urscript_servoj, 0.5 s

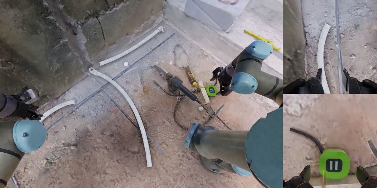R joints 42 -99 138 -129 -90 -126, 326 -512 73, 0 0 -100, -98 20 0, 88. L joints 74 -99 123 -123 -83 -123, 455 394 167, 16 7 -98, -93 -31 -18, 41. Camera 153 -3 752, 37 -13 -92, -33 -94 0
servoj([0.7329, -1.7304, 2.4036, -2.2551, -1.5685, -2.1964]) # right
rq_move(0) # right
servoj([1.2915, -1.7224, 2.1554, -2.1496, -1.4543, -2.1492]) # left
rq_move(135) # left

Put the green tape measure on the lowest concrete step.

servoj([0.7250, -1.6507, 2.4609, -2.3935, -1.5686, -2.1890]) # right
rq_move(1) # right
